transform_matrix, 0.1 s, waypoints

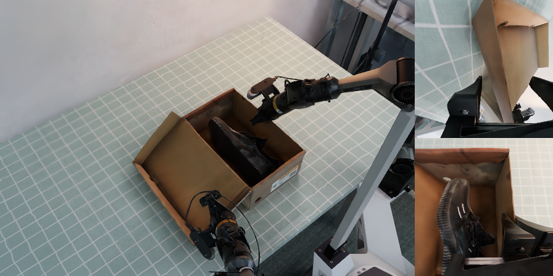R 360 -96 107, 51 1 -86, 3 -100 0, 5. L 189 195 83, 65 -37 -66, 74 10 67, 97. Camera -192 521 1042, 49 -37 -79, -60 -80 0
right matrix: 0.858 0.033 0.513 0.360 0.030 -0.999 0.013 -0.096 0.513 0.005 -0.858 0.107; gripper: 0.005
left matrix: 0.182 0.736 0.653 0.189 0.923 0.101 -0.371 0.195 -0.339 0.670 -0.661 0.083; gripper: 0.097

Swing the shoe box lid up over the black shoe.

right matrix: 0.860 0.031 0.510 0.360 0.031 -0.999 0.009 -0.096 0.510 0.008 -0.860 0.107; gripper: 0.000
left matrix: 0.213 0.673 0.709 0.196 0.915 0.116 -0.385 0.192 -0.341 0.731 -0.591 0.080; gripper: 0.098
